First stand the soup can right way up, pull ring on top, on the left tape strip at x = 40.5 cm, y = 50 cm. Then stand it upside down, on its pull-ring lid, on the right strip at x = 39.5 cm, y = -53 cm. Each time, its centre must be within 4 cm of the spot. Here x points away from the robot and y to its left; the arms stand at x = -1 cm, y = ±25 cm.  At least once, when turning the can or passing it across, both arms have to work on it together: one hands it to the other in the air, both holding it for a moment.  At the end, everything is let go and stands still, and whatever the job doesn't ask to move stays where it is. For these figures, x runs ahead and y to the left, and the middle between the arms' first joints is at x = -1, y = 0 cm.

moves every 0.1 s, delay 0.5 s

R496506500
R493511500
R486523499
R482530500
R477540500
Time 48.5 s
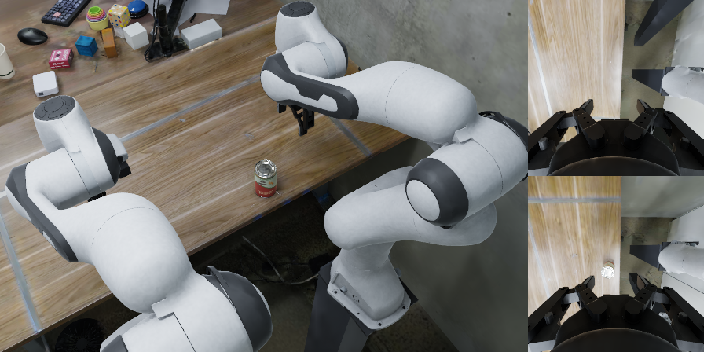C554 R517743467501600498554498416085e579658368 L410743400499600501556501417085e476658301

R476546500
R477549500501500501500
R479549500
R485544500
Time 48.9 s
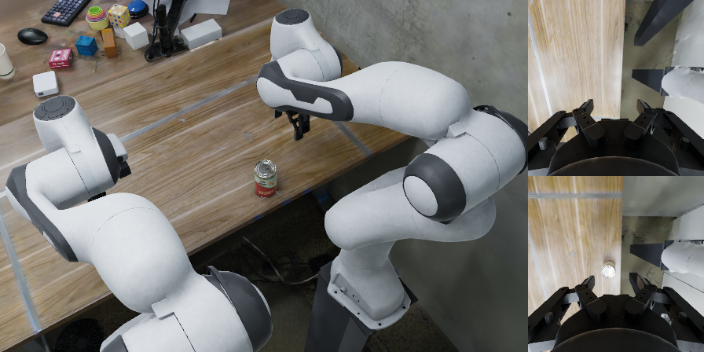C554 R511753467501600498554498416085e576656374 L410743400499600501556501417085e476658301

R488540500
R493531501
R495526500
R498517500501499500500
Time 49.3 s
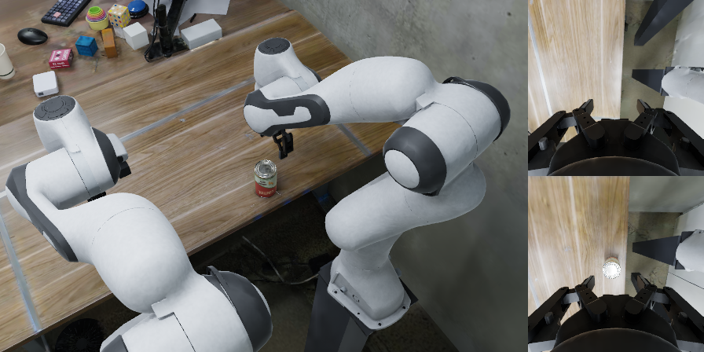C554 R503771466500600499554499416085e568652384 L410743400499600501556501417085e476658301

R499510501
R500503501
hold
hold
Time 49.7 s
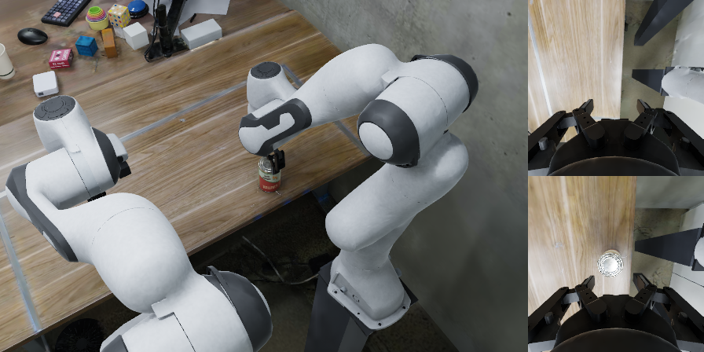C554 R500785466500600499554499416085e561650394 L410743400499600501556501417085e476658301

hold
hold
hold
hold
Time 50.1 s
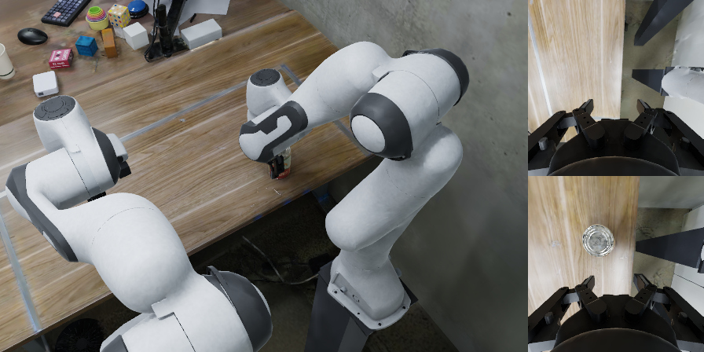C554 R500787466500600500555500417085e558650397 L410743400499600501556501417085e476658301

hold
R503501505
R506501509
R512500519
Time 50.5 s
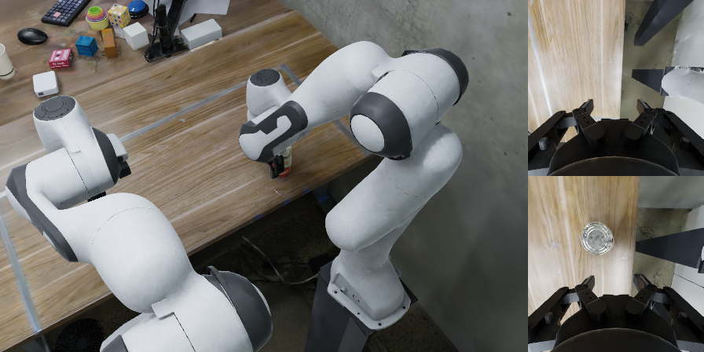C554 R500787466500600500555500417085e558650398 L410743400499600501556501417085e476658301

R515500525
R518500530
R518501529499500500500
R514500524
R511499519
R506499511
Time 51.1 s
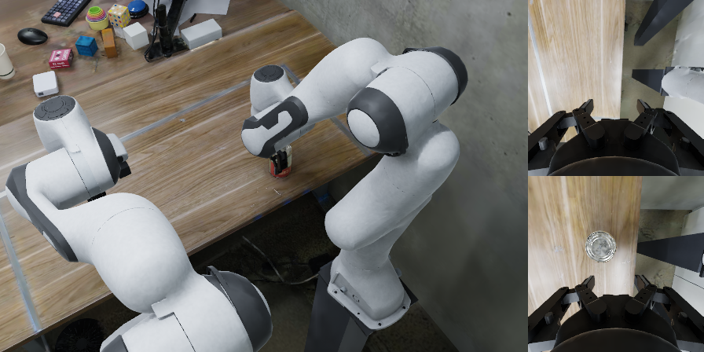C554 R505787475500600500555500416085e557651401 L410743400499600501556501417085e476658301

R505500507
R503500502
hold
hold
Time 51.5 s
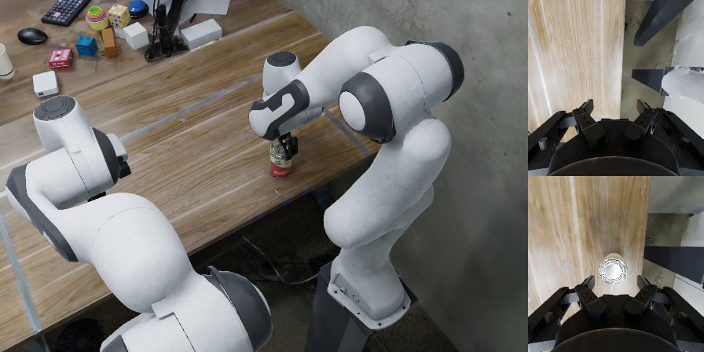C554 R510788484500600500555500416085e556651405 L410743400499600501556501417085e476658301

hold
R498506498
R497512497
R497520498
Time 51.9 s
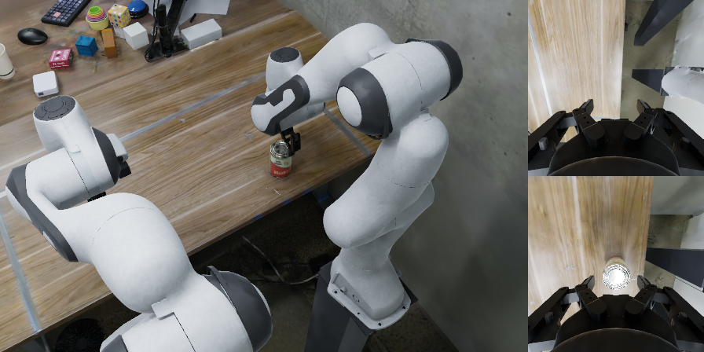C554 R511788486500600500555500416085e556651407 L410743400499600501556501417085e476658301

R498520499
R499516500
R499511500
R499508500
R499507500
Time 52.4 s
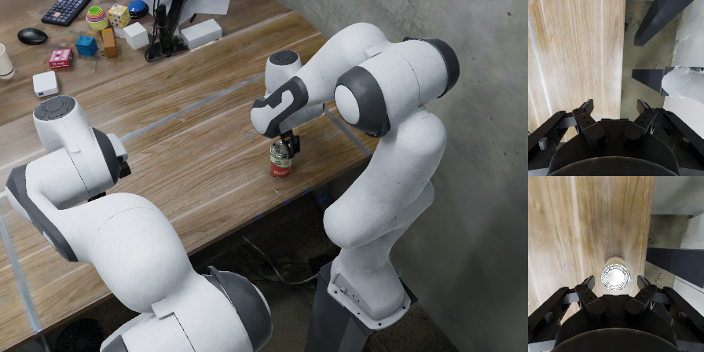C554 R511792485501600499555499417085e554651409 L410743400499600501556501417085e476658301

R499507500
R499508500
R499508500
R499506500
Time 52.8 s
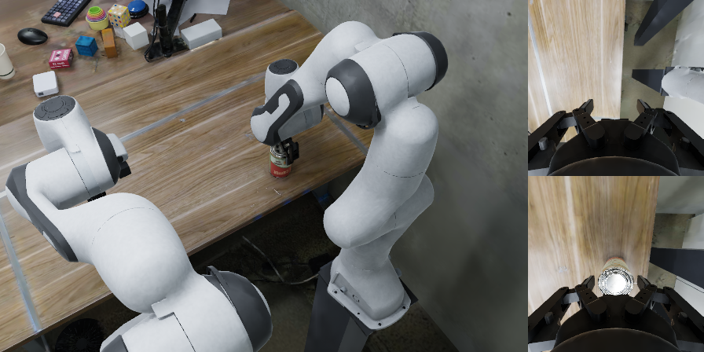C554 R511797485500600499555499417085e551653415 L410743400499600501556501417085e476658301

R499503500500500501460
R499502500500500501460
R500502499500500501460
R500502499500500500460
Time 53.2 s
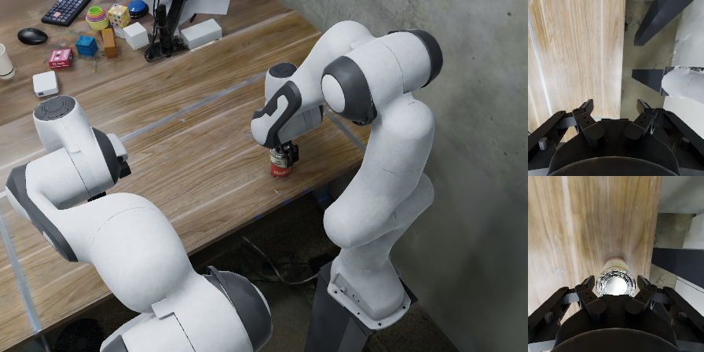C554 R511800485500600499555499417085e550653417 L410743400499600501556501417085e476658301

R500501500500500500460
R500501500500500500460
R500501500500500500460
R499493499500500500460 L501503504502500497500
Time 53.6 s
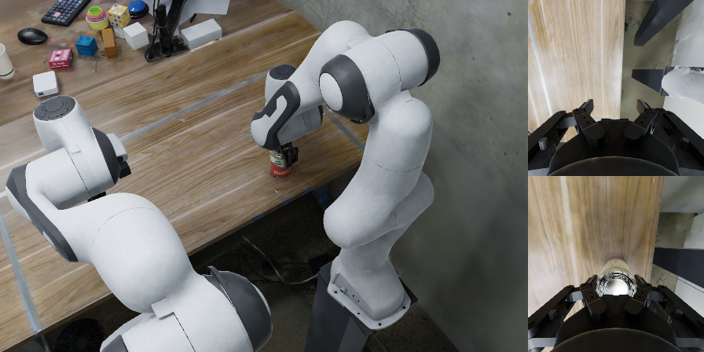C554 R510801485500600500555500417063e549654418 L410743400499600501556501417085e476658301

R498485499 L502505507504500495500
R492470498498500504490 L503511515507500489500
R487461496495500508490 L505514520509501486500
R479462493490500515490 L506518526512501481500
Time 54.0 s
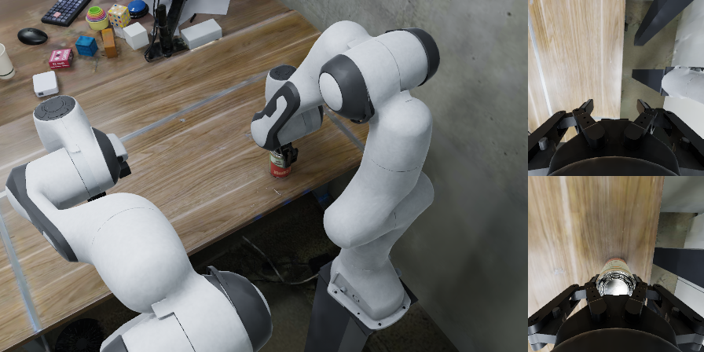C554 R510801485500600500555500417062e550653417 L410743400499600501556501417085e476658301

R475469492487500519490 L506519529513500479500
R471475492486500522490 L507520531514500478500
R468477491487500522490 L507519532514501479500
R465480490487500522490 L509518532514501479500
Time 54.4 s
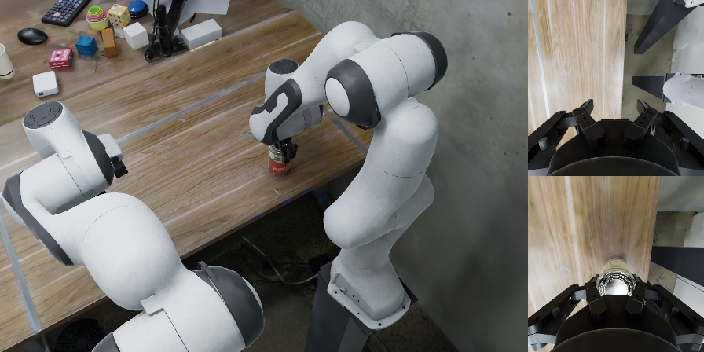C554 R508792484495600497555500417062e553652412 L411746405512599510556501417085e471656304

R464484490487500521490 L508517531514501478500
R464487490487500521490 L509518531515501478500
R463487490487500522490 L509517532515500478500
R462488489487500522490 L510516532514500478500
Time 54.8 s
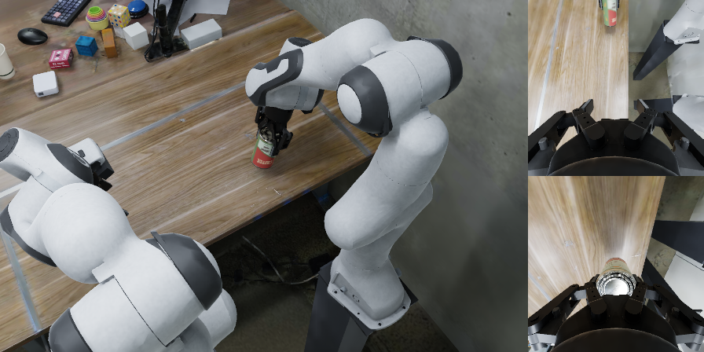C554 R497781480468592478555499416062e556651409 L414755416541587528556500417085e458652314

R463489490487500522490 L510515532514501479500
R463490489487500522490 L512514532515500479500
R464490489487500522490 L514514530515500479500
R464492489487500522490 L514511526513500481500
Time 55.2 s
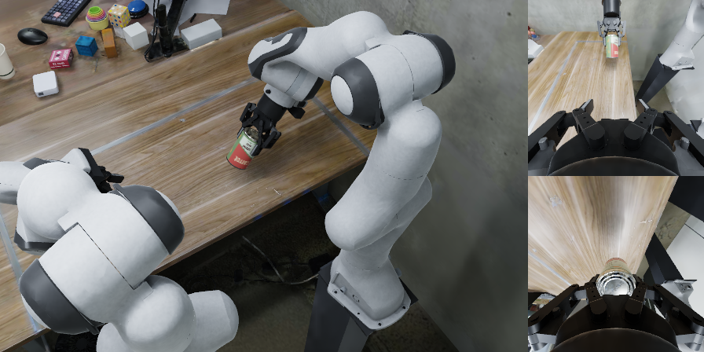C554 R481775474440569460555499416062e552653416 L420763430568558545556499417085e444653337

R463492488487500522490 L512507524511500483500
R467494489489501519490 L511503518509500487500
R472494491490501517490 L511501513507500489500
R477493492492501514490 L507500508505500493500
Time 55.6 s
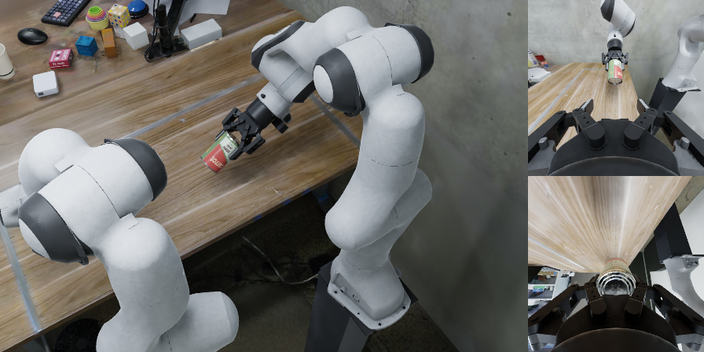C554 R468773469425544450555499417062e546657426 L425769441580529553555500417085e436659358

R479494492494500512490 L504499506503500496500
R485495495497500507490 L500500502
R489493496498500504490
R495494500
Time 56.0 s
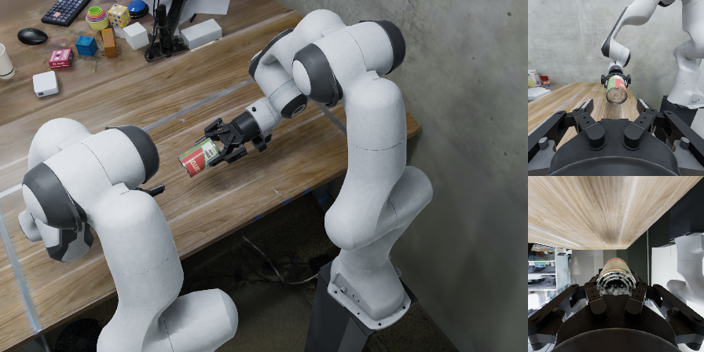C554 R455772463417513445555499417062e538664437 L430771448584505555555499416085e430668373

R497495500
R499496501
R499496501
R499496501
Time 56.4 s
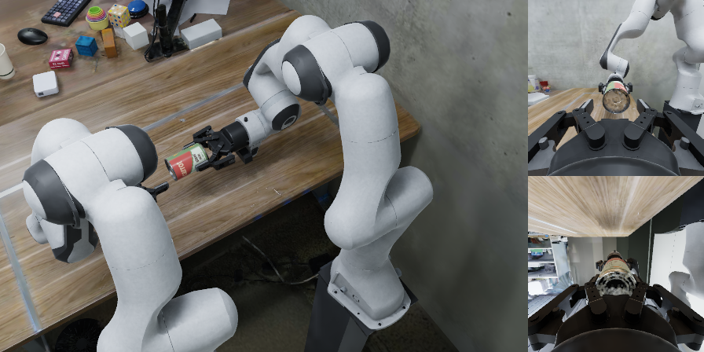C554 R449772460417501444556499417062e534668442 L431771449584501555555500416085e429670375

R500497501
hold
hold
hold
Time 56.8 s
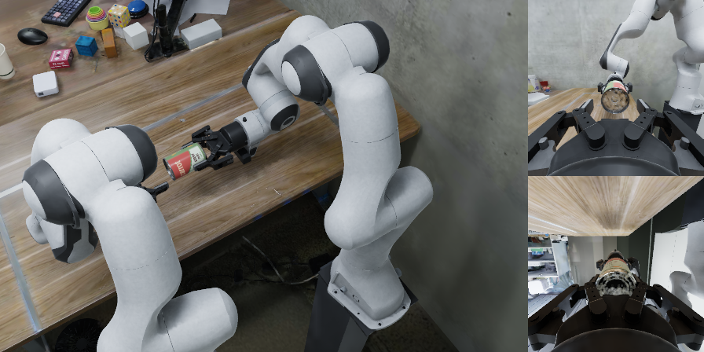C554 R448771460417500445555499417062e534668442 L431771449584500555555500416085e429670375

L506500504
L512501508
L518502512
L518502511
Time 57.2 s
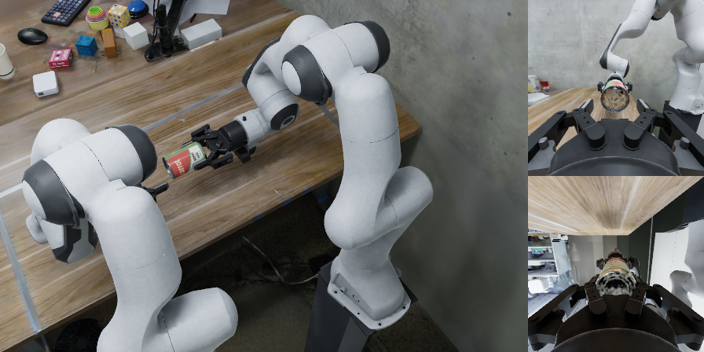C554 R448770460417500445555500417062e534668442 L431771449584500555555500416085e429670375

L515500509
L511499506
L508499504
L507500504
L506500504
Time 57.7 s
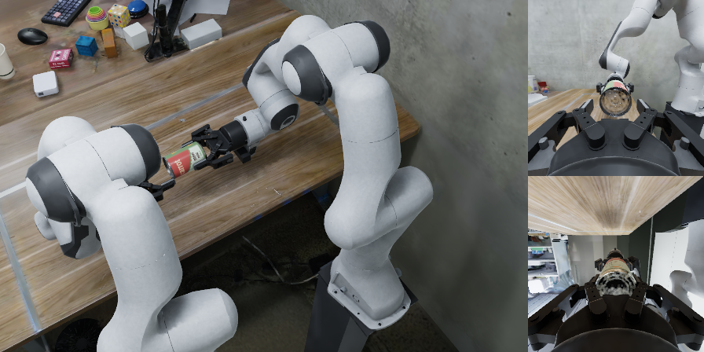C554 R448770460417500445555500417062e534668442 L438771454584500554554500416085e431670376

L507500504
L507499503501500500500
L506499503
L504500502500500500460
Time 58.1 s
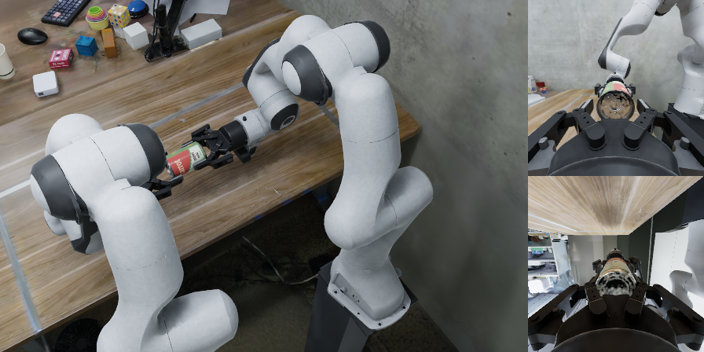C554 R448770460417500445555500417062e534668442 L441771456584500555555500416085e432670377

L503501501500500501460
L502501500500500501460
L502500500500500501460
L501500500500499500460
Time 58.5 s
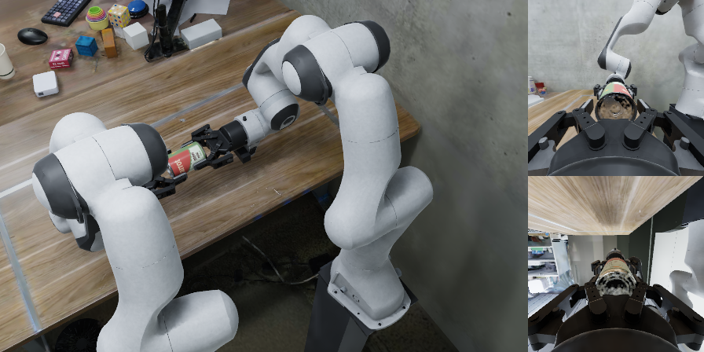C554 R448770460417500445555500417062e534668442 L443771458584499554554500416083e433670377

L500500500500499500460
R499500499500500500523 L500500500500500500460
R499500500500500501523
R500500500500500501523
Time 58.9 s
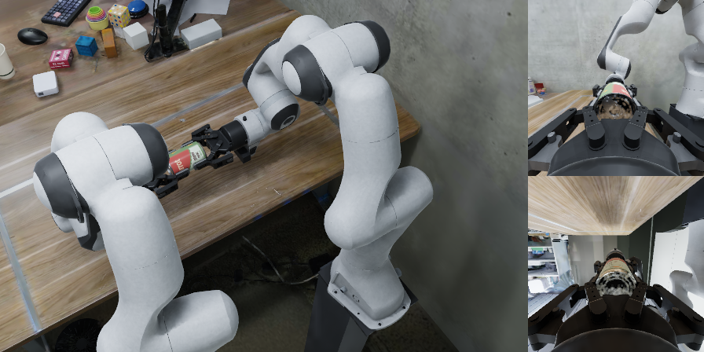C554 R448770461417500445555500417062e534668442 L444771458584499554554500416062e433670377

R501502502500501499517
R504503504500501499508 L495498496499500501490
R506501504 L488499492498500503490
R513501508 L475498482496500506490
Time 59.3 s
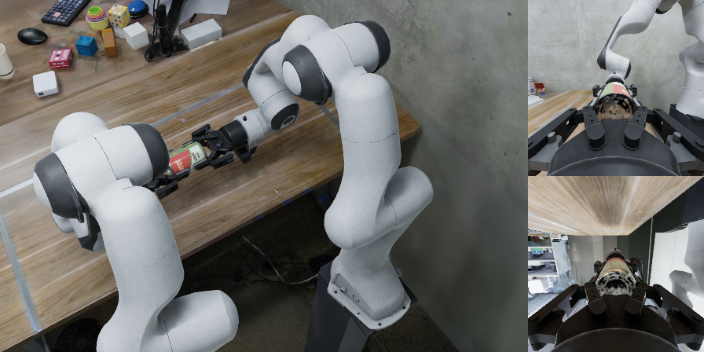C554 R448770460417499444556500417072e534668442 L444772458584500555555501416062e433670377

R519501511 L467496475495500508490
R522501514 L458496467491500514490
R520501513 L454495464488500518490
R516502510 L453494462487500520490
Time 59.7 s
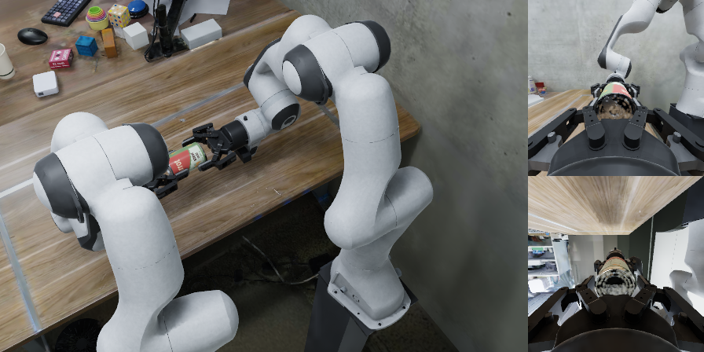C554 R450770462416500445555499416085e535668442 L440772456584504555555500416062e433668374

R513502508 L454494461488501519490
R509502506 L454498461487501519490
R505502504 L454497462487500519490
R502502501 L454496462487500520490
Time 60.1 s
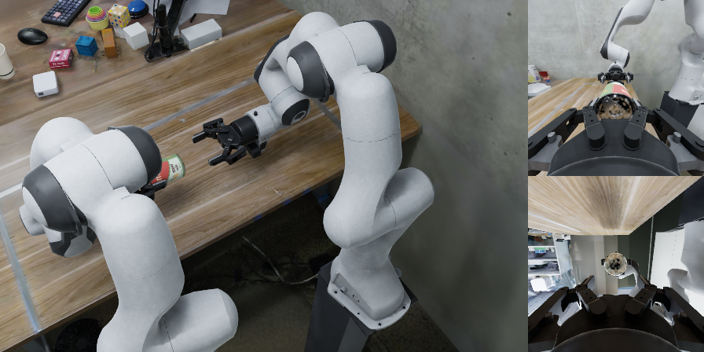C554 R458770467416500445555500416085e538668444 L422771443580529553555501417062e433662363

L454497460487500520490
L454499460487500520490
L454500460487500520490
L454501460487501520490
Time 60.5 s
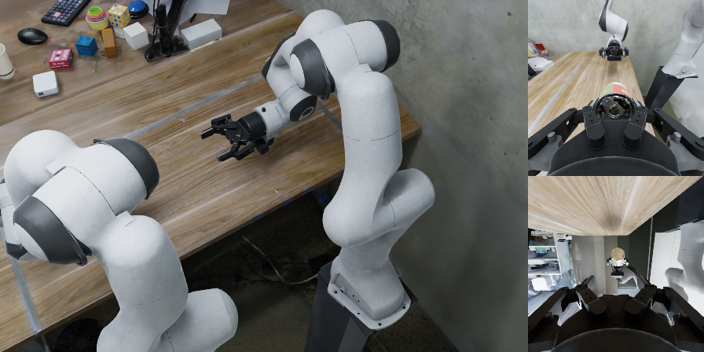C554 R461770469416500445555500416085e539669445 L404770429569556546555500416062e437656350

L454502460487501520490
L453506460487500520490
L454509460487500520490
L456517461487500520490
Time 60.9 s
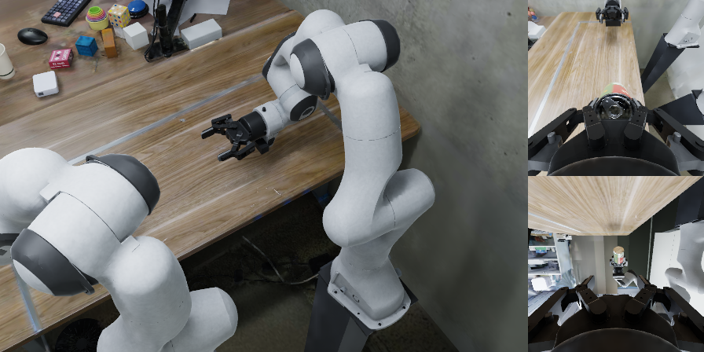C554 R461770469416500445555500416085e539669445 L384769413548581533555501417062e440653340

L457522463487500521490
L466532471490500516490
L474537479493500510490
L484537489497501504490
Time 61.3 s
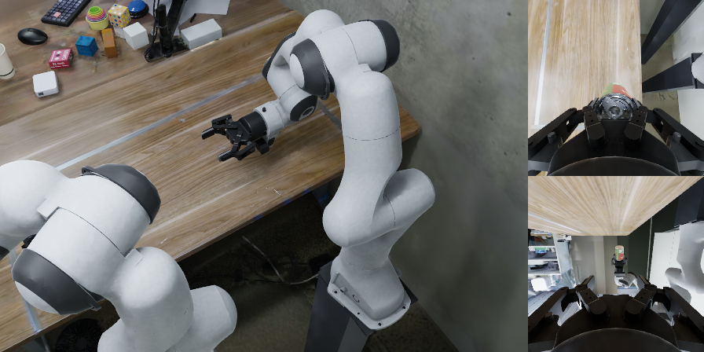C554 R461770469417500445555500417085e539669445 L362772394519597513555500416062e440652336

L489533495
L496525499
L496520499
L497514500
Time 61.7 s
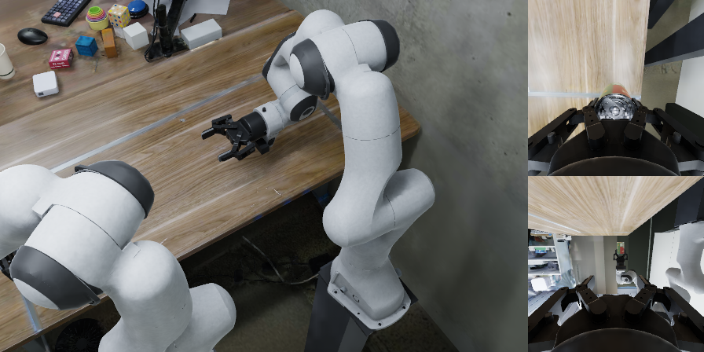C554 R461770469417500445555500417085e539669445 L351784383501600500556500417062e437653340

L498512501
L498508501
L498506501
L497503501
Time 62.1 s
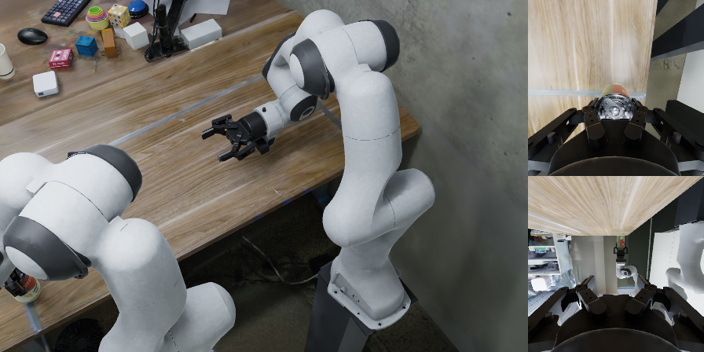C554 R461770469417500445555500417085e539669445 L348796381500600500555499417062e431657349

L498503501
L498502500
hold
L498499500
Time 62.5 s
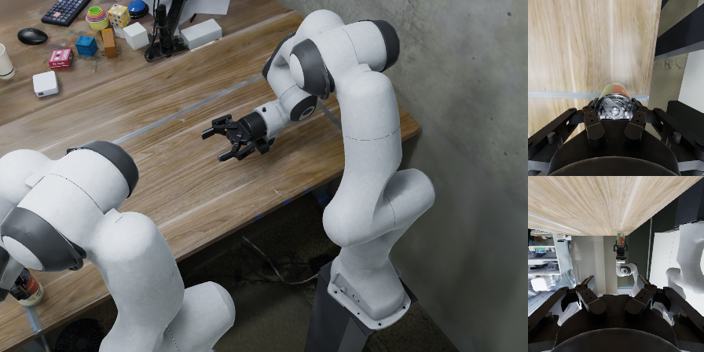C554 R461770469417500445555500417085e539669445 L348800381500600500555500417062e429658352

hold
hold
hold
hold
